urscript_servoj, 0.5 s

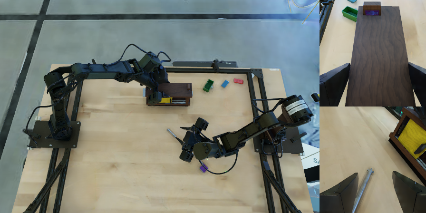R joints 20 101 37 22 46 13, -2 -68 73, 52 71 -47, 85 -42 31, 43. L joints 31 110 74 -13 20 23, 194 -2 112, 1 -71 -71, -100 0 -1, 70. Camera -311 15 1023, 42 1 -91, 2 -100 0
servoj([0.3541, 1.7684, 0.6536, 0.3757, 0.8079, 0.2279]) # right
rq_move(117) # right
servoj([0.5330, 1.9184, 1.2968, -0.2301, 0.3471, 0.3989]) # left
rq_move(32) # left

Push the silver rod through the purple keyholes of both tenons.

servoj([0.5359, 1.7623, 0.8216, -0.0822, 0.7499, -0.3377]) # right
rq_move(113) # right
rq_move(75) # left
